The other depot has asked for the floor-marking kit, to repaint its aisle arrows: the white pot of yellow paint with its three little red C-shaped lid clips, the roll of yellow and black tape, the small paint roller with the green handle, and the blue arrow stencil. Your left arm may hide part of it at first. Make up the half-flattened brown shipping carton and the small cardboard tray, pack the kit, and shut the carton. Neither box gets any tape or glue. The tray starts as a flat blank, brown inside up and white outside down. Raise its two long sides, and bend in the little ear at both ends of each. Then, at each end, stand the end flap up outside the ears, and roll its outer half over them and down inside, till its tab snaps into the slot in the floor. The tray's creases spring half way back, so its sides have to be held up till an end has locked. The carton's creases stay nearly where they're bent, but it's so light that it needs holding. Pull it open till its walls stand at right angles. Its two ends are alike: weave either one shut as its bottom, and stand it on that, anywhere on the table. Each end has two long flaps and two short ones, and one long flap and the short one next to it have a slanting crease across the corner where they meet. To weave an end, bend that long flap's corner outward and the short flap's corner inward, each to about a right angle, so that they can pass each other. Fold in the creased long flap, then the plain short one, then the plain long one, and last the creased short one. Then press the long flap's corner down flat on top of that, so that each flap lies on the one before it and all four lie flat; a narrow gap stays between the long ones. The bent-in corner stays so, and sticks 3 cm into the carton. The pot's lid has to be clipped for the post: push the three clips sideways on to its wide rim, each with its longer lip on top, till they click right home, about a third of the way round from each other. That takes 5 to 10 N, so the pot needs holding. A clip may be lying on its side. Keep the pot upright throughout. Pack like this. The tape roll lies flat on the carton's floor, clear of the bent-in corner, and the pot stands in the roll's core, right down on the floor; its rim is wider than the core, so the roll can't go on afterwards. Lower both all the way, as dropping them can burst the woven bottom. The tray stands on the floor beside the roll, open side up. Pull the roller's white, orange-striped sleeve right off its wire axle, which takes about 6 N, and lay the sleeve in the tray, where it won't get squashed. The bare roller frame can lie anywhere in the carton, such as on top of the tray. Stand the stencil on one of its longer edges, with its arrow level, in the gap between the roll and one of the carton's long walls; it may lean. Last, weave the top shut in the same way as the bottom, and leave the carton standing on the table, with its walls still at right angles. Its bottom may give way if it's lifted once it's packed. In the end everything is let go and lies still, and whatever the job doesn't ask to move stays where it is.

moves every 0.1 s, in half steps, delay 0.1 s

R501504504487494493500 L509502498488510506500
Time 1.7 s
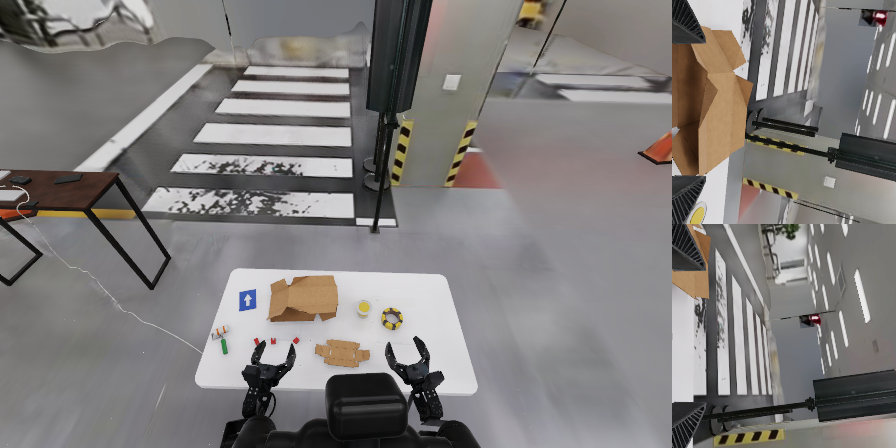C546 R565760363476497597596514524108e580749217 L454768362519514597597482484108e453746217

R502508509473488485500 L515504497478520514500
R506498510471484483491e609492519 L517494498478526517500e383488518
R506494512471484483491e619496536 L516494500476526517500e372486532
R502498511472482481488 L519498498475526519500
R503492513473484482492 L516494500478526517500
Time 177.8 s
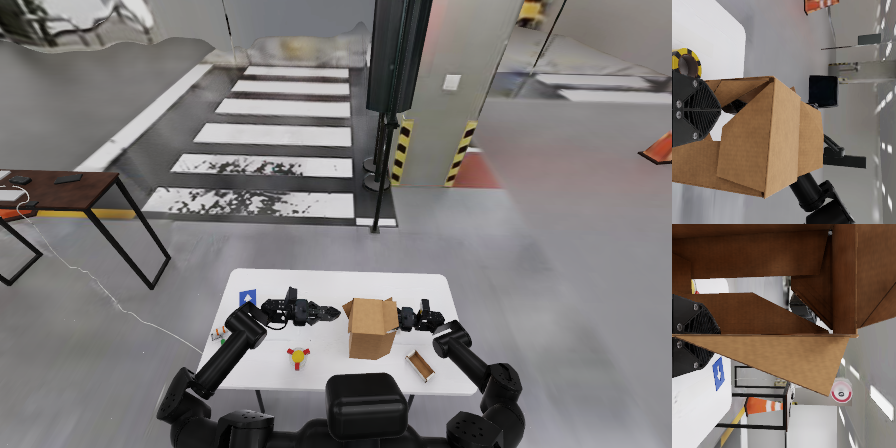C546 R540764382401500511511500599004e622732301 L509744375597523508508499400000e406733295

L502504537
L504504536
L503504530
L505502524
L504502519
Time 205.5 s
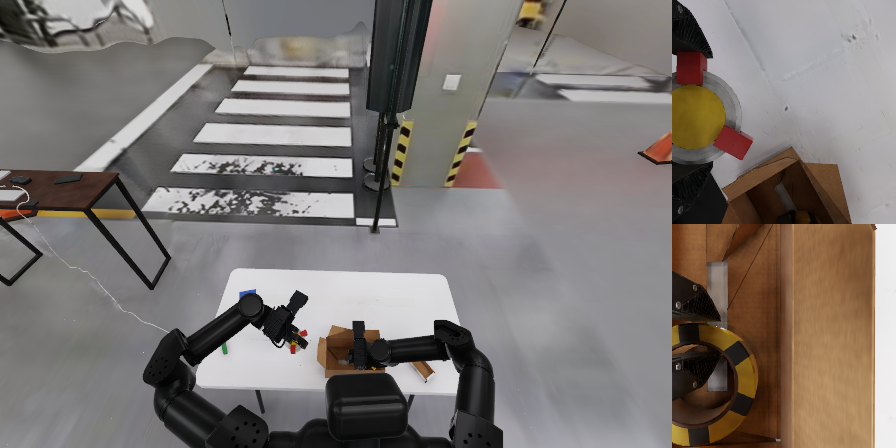C546 R529822356501598518600499499031e601715328 L466771361510598518587500450091e400705308

R498422502
R496446501
R496446499
R498436498
R498422502e521476497
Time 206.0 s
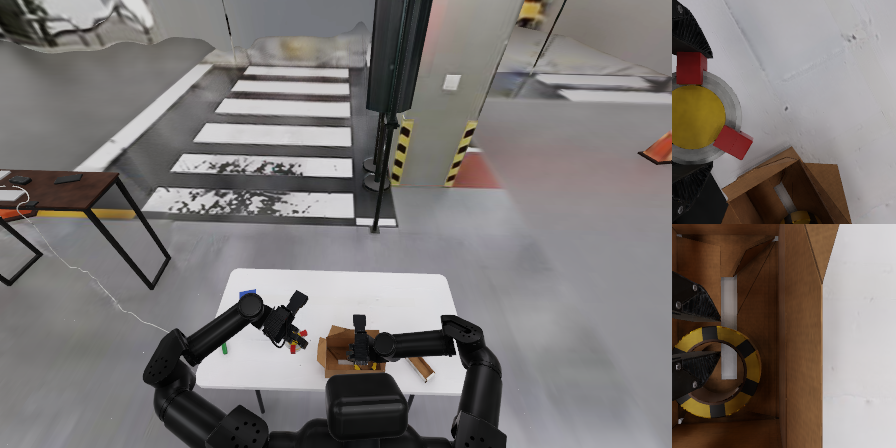C546 R529806357501598517600499499031e605709328 L466771361510598518587500450091e400705308

R498446502e515486495
R496448499 Le498488502
R499436496 Le498488502
R498422502
R498446502
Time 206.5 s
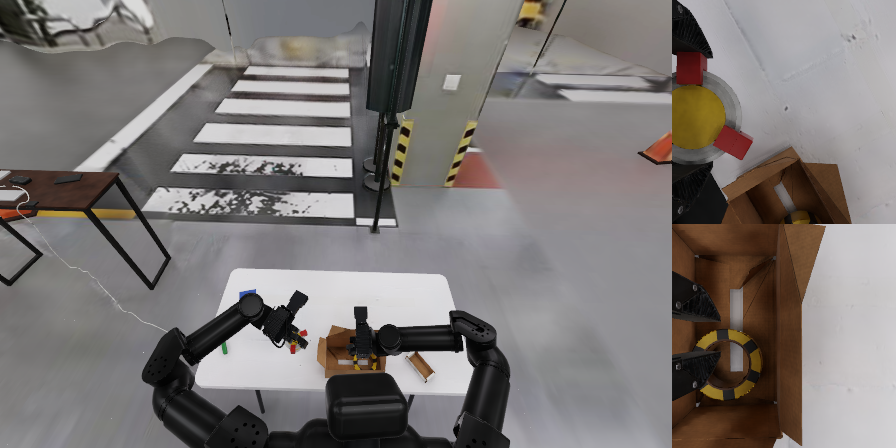C546 R529791357501598517600499499031e609703328 L466771361510598519587501450091e400704308

R500446502
R505436497e508452502
R502422502e510442502
R501452504
R525480500509494498500 L530500497
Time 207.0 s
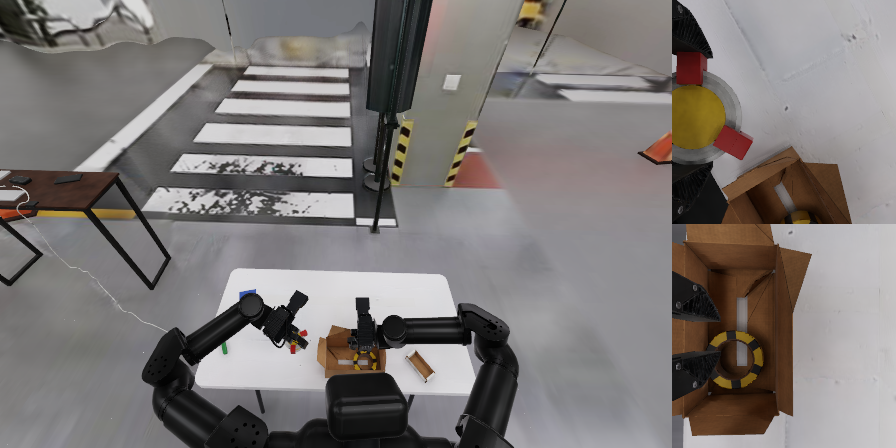C546 R529776357500598518600500499031e612694327 L466771361510598518587500450091e401704310

R546492494513490495500 L561500495502496502490
R558492491515490495500e546472470 L580500492
R535494492509492496500e527470482 L551500493500500502490
R543500493512492494500 L550500495502498502490e524488530
R557506495517488496500 L563500496503496505490e532484538
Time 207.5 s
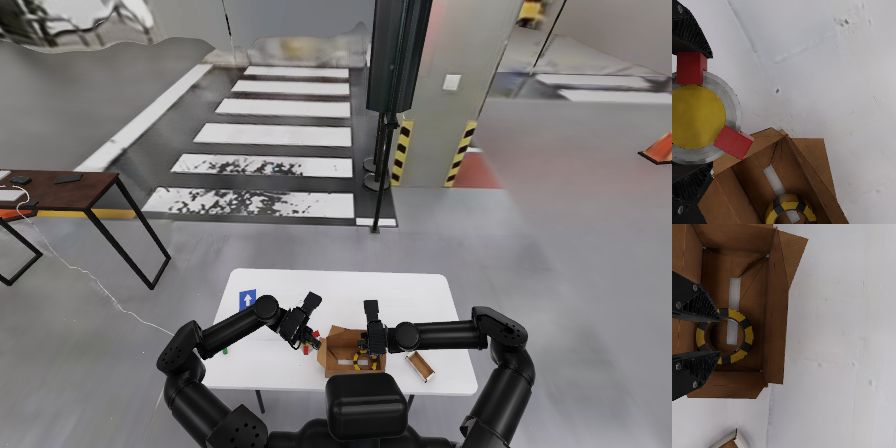C546 R539774357502595531600496507031e620690321 L480771361508598520589502454091e406706316

R571512487518486494500 L576498491503500505490
R546508488509492496500 L548498495
R542510487507492497500 L550500495500498500490
R553512492511486496500 L562500498e542480538
R566520489512486494500 L578502491500498502490e555474546
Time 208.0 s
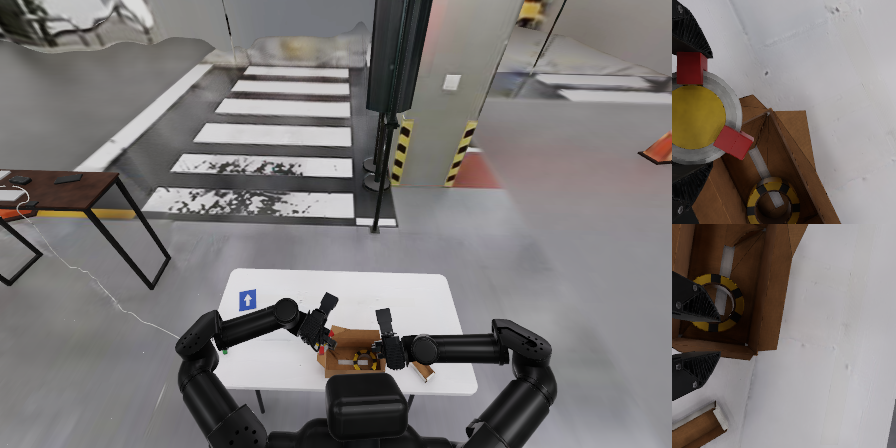C546 R553777356501590543598491516031e630690311 L496771359506598521590504456091e415704324

R542514489507492497500 L546498498
R540518489502492498500 L548500497500498500490
R549524493502486498500 L560502499
R561530492500486498500 L575504495500498500490e561476537
R542520495500492498500 L548504497e543464526
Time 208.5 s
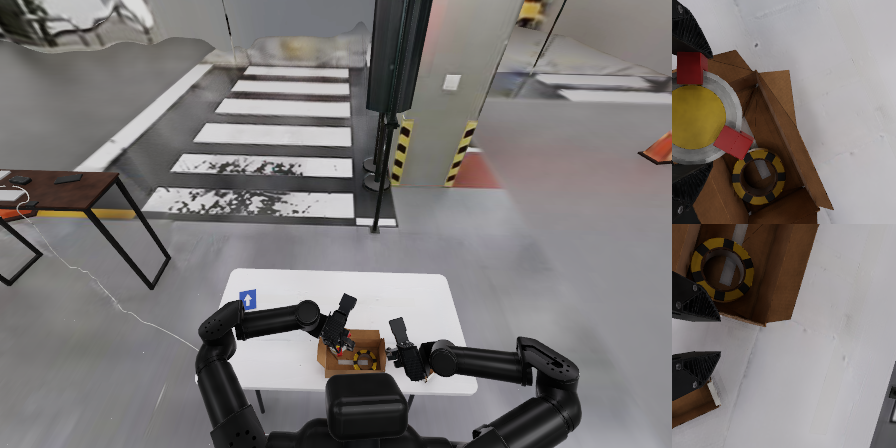C546 R566782355497588547595488527031e639691298 L511772358505598521591504459091e426702332

R540526495496492499500 L545500502500498500490
R545536494492486500500 L559504501498494498490
R558544497490488498500 L577506495
R539528499494492499500 L550504497498498498490e545472517
R538532496490490500500 L549504499499498496490e543466516
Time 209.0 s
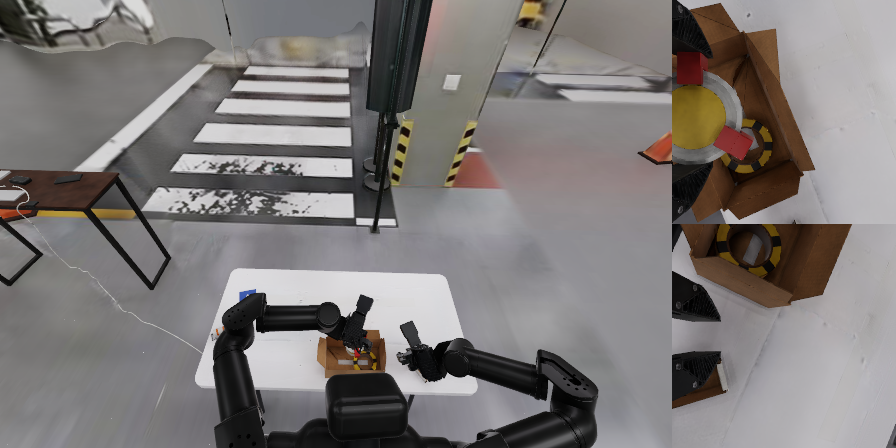C546 R576789354494590542592489537031e643691290 L526772357507598519592501461091e439698338

R542544495484486500500 L556502505500496498490
R551548500484488498500 L571504496
R535534500488492499500 L549504499498498498490
R527530498490492500500 L520502501
R525530498490490500500 L504500501e508478502
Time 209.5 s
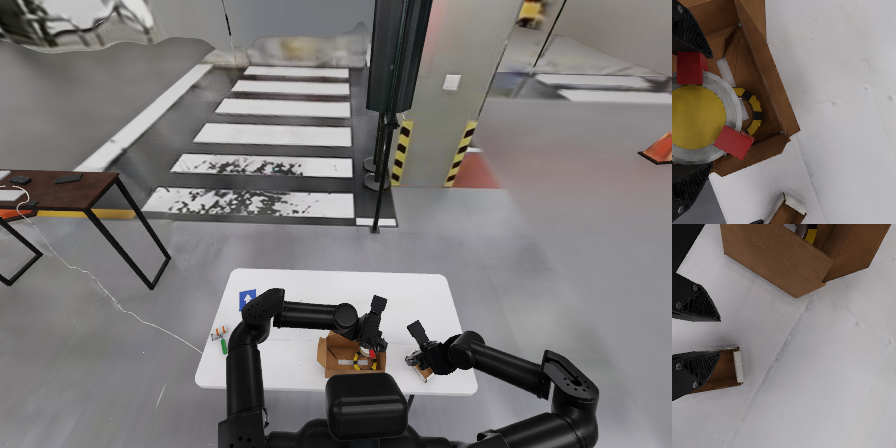C546 R584799353489595530587495548031e643692290 L537773358508598520593500463091e449695340

R528528496490492498500 Le508474502
R521522497492494498500e499510504
R515518495494496501500e500510500
R511514498496498501500
R513514497496498499500
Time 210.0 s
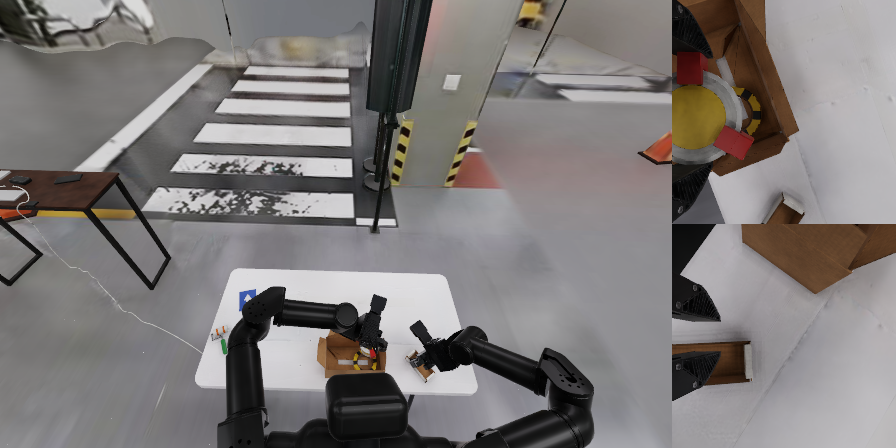C546 R589803353487596524585498553031e642693292 L537773358508598519593500464091e449692341

R512514494494496501500
R512514494494496501500 Le506484501
R513514499 Le506484501
R507510497
R501504496
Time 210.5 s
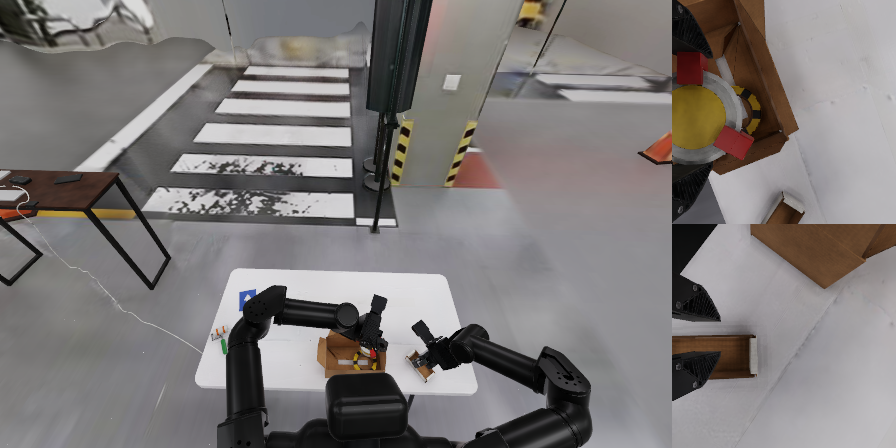C546 R591806353487597521584499555031e642693293 L537773358508598520593500463091e450691341

hold
hold
hold
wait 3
R504526493500498500500 L503530503
R507550487 L505560507
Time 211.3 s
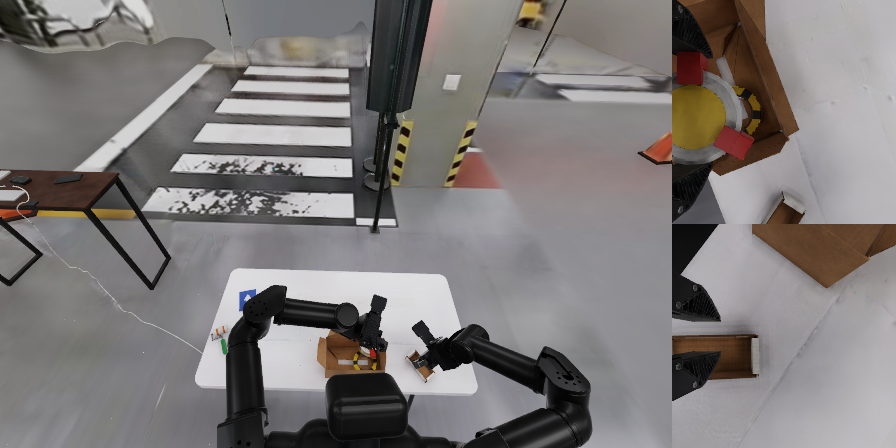C546 R591807353487597522583499556031e641694293 L538774358509598520593499463091e450692341

R510558482 L499578504
R509550488498498500500 L498578502
R506536493 L498558500
R505532495498500500491 L498558500e507546495
R503532497498500500491 L500566502e508556494
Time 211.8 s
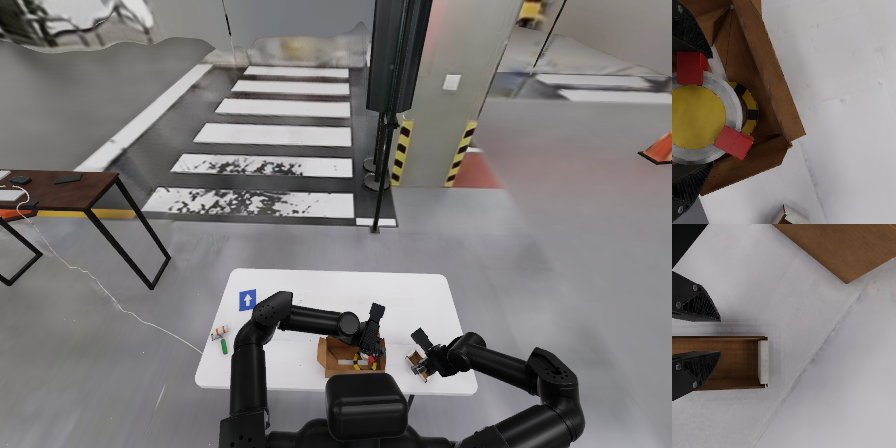C546 R592819350486597520583500556030e640697295 L538790360508598521593500463091e453700340

R502528498500500500493 L499560494
R503514497500500500475 L499560494
R504504499500500500477 L500562500
R504500501500500500485 L495550497
L497536497e502538490
